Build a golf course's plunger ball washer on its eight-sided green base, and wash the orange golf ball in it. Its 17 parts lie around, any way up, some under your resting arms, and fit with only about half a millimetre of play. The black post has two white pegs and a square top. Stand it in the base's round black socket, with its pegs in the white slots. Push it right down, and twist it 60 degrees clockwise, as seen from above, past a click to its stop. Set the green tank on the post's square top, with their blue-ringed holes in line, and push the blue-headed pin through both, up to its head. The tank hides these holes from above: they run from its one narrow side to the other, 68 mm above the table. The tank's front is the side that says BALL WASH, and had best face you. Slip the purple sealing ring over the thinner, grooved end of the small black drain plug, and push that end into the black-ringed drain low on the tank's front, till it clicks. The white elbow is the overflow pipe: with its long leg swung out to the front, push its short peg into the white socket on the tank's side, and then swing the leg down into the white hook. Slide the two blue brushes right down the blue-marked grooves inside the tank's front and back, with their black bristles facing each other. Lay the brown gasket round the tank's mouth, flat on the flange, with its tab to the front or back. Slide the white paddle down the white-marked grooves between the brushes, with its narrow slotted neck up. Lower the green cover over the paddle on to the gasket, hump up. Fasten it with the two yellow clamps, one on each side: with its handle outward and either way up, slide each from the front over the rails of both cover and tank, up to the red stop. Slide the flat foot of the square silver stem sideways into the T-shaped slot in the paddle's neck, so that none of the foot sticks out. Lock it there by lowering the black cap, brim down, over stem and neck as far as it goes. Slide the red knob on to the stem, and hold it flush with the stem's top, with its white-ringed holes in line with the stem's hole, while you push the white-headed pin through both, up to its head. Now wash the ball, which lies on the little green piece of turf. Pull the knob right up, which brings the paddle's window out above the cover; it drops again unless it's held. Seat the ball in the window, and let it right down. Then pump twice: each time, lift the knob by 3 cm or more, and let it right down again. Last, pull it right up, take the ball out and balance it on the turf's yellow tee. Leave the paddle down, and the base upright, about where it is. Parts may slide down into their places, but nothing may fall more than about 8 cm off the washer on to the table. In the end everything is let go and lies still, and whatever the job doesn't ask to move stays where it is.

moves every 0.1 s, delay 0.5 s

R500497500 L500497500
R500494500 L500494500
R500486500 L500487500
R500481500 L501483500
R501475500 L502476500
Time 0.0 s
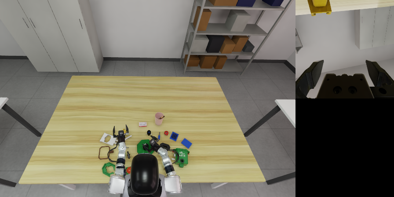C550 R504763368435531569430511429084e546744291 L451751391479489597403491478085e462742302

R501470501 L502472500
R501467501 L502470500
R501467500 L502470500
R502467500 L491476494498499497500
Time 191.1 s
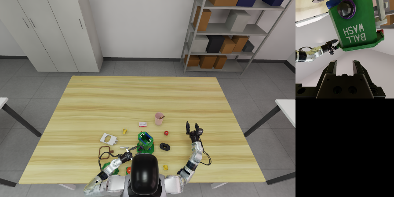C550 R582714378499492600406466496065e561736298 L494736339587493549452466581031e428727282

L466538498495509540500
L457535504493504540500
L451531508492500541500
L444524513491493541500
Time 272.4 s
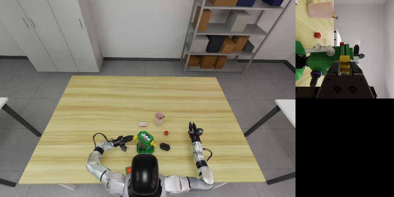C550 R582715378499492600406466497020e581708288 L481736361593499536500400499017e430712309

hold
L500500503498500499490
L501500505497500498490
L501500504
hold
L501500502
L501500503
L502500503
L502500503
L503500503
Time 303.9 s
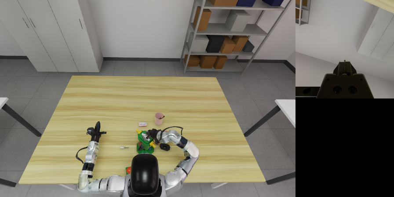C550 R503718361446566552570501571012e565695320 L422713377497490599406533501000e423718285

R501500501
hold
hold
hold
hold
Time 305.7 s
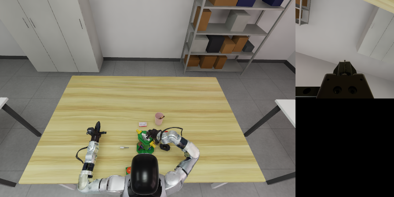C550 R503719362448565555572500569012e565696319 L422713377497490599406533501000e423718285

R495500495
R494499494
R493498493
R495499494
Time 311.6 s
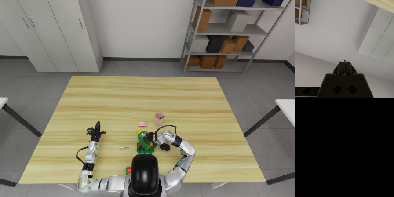C550 R500730358452576544570502572026e561697323 L422713377497490599406533501000e423718285

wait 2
R501498498
R503495497
R506490494
R507485492
R508481489499501504540
R508480486497504507540
R509484484493513515526
R509488483488521522507
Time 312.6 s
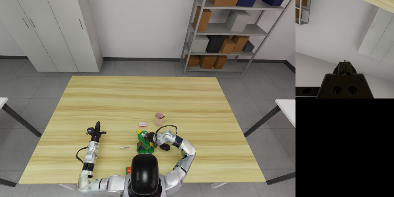C550 R501729358453577544571502571026e562697322 L422713377497490599406533501000e423718285

R513493484484527524500
R514493486482529522500
R518498487479529518500
R519502488477529516500
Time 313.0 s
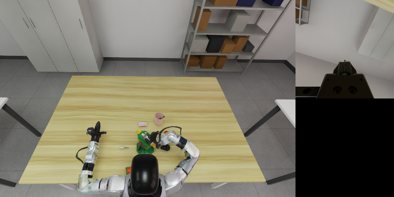C550 R505724355452575545574507567061e566694318 L422713377497490599406533501000e423718285

R520505490474529514500
R520506492473529513500
R519506496472527515500
R518506501471526517500
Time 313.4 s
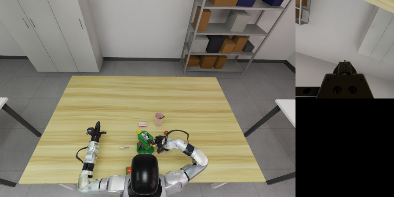C550 R512722350450572547586537536065e574695308 L422713377497490599406533501000e423718285

R516504512473526521500
R515501520474525524500
R516503530477525526500
R516505536479524528500
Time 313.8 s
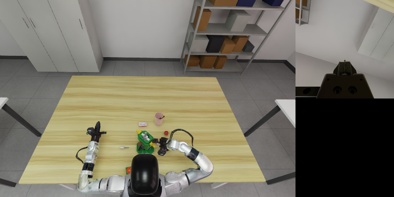C550 R519724347454578542584554492065e578693301 L422713377497490599406533501000e423718285

R519516539480526527500
R521524540480527526500
R524539533478528522500
R524550525476527519500
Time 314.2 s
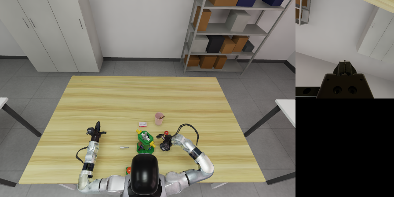C550 R525725351446578532560563450065e578694300 L422713377497490599406533501000e423718285

R524559509474525513500
R522561499473523510500
R521561486472520507500
R519558480473519505500
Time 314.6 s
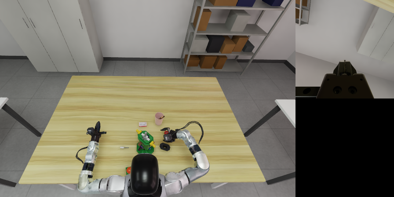C550 R531733364433567532520558421065e576702305 L422713377497490599406533501000e423718285

R515544480478514503500
R510530483484510502500e497514494
R506520487489506501500
R506516490492505500500
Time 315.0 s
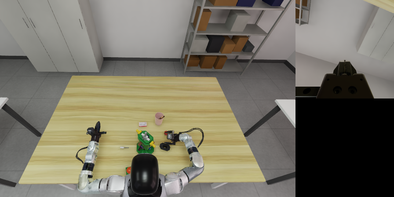C550 R538754366431566531487530406065e573711307 L422713377497490599406533501000e423718285

R505508496496503500500
R502504497
hold
hold
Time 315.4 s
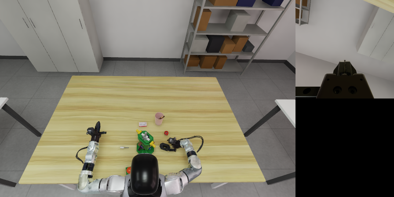C550 R543769359433570524470505405065e571717306 L422713377497490599406533501000e423718285

hold
hold
hold
hold
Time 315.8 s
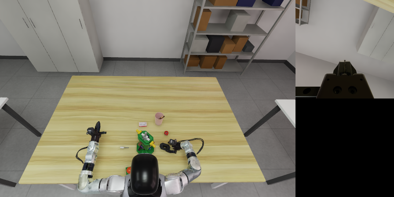C550 R544772358434571523467499406065e571719305 L422713377497490599406533501000e423718285

hold
hold
hold
R496504502
R493508503
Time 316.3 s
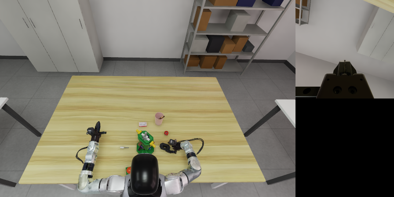C550 R544772357434571523467499406065e571719305 L422713377497490599406533501000e423718285

R492510503
R494509503
R495508502
R496506501
R497505501
R496505501
R495506502
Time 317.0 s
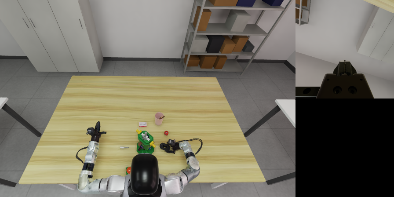C550 R542774358433570523466499406065e570720306 L422713377497490599406533501000e423718285

R495507502
R497505501500499499460
R499503500500499499460
R500502500500499498460
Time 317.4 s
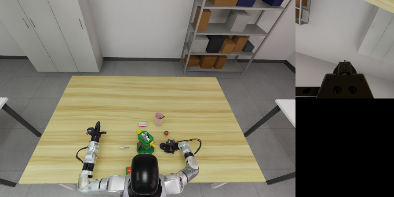C550 R540775359433570523466499406065e569721307 L422713377497490599406533501000e423718285

R500502500500499499460
R500502500500499499460
R500502500
R499502499
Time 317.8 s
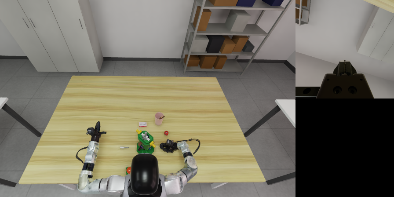C550 R539777359433570523466499406053e567722308 L422713377497490599406533501000e423718285

R499502498
R499501498
R499501499
R500501499
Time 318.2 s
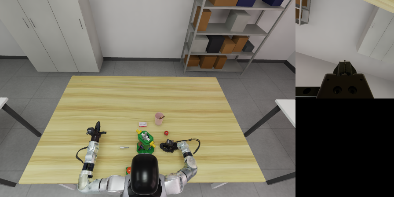C550 R539777359433570523467499406053e567722308 L422713377497490599406533501000e423718285

R500501499
R500501499
hold
R500498499 L504500500500501502540
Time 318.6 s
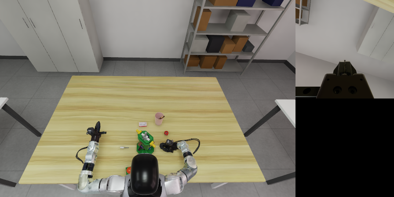C550 R539777360433571523467500406053e567722308 L422713377497490599406533501000e423718285

R500495499 L508501499500503503540
R500487499 L518502498501507507540
R500480501 L526502498501509510524
R501477497 L544502495504515517511
R500477494502501503490 L558503491506520522500
R502483477503501504490 L567502486509523526500
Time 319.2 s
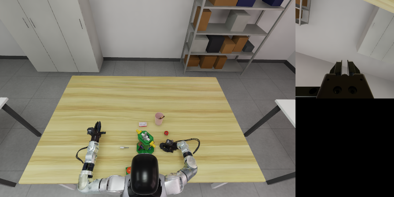C550 R539777359434571523467500406053e568722308 L422713377498490599406533501020e423718285

R501489463504501506490 L570502482511524527500
R489483452505499511490 L570500478514524528500
R475474451506498515490 L570499475516524528500
R461462457507497520490 L568497470518524528500
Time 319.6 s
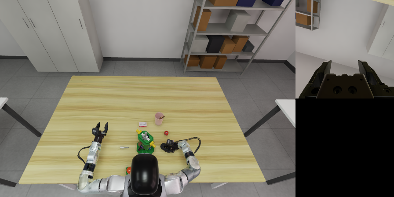C550 R540773357435573521468498405053e571719305 L432714376512488599403519514053e423718285

R453455463507497523490 L567497467520524528500
R448447473507498527490 L564498464521523528500
R448443478506499529490 L561499462522523528500
R452436488508502532490 L556501460523521528500
